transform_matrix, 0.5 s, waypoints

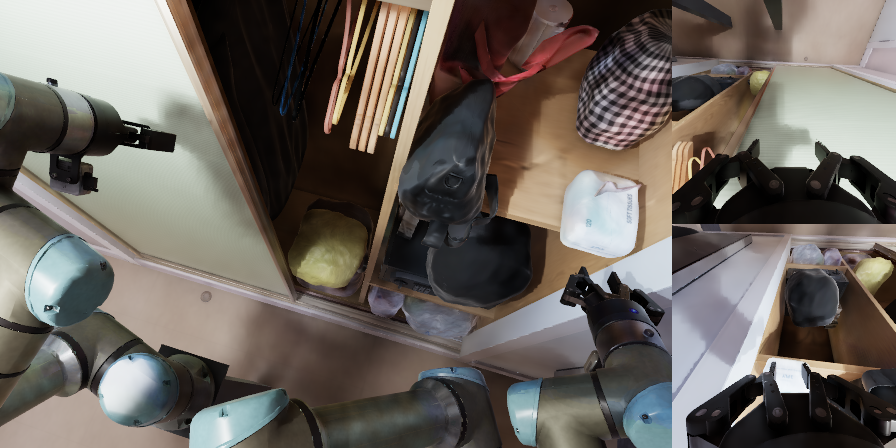R 387 -401 1306, 76 -8 -65, 0 99 -12, 43. L 370 370 1430, 49 2 -87, -2 100 0, 88. Camera 82 -30 2010, 36 11 -93, 28 -96 0
right matrix: -0.651 0.000 0.759 0.387 -0.093 0.992 -0.080 -0.401 -0.753 -0.122 -0.646 1.306; gripper: 0.043
left matrix: -0.870 -0.023 0.493 0.370 -0.018 1.000 0.015 0.370 -0.493 0.004 -0.870 1.430; gripper: 0.088

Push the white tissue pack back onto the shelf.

right matrix: -0.651 0.000 0.759 0.420 -0.093 0.993 -0.079 -0.402 -0.754 -0.122 -0.646 1.301; gripper: 0.044
left matrix: -0.914 -0.041 0.403 0.349 -0.038 0.999 0.015 0.338 -0.403 -0.002 -0.915 1.362
